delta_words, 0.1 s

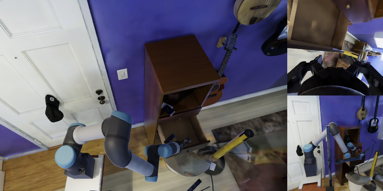R 302 1326 387, 62 70 35, 59 -71 39, 85. Camera 1325, 0 86 51, 100 0 0

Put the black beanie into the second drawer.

R left 74 up 68 away 45 tipnear 8 ccw 18 tipleft 1 open 1
